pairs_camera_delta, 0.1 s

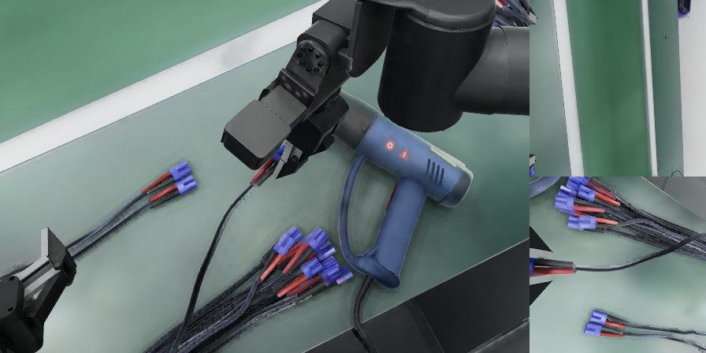R 14 -21 774, -26 52 82, -76 -63 16, 16. L -258 66 625, -25 -61 75, 95 -31 7, 107. Camera 845, 0 -25 -97

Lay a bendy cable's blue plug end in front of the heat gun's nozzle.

R: position x=-13 y=-36 z=+11 rotation rx=+0.9 ry=-0.6 rz=-5.0 grip=-16
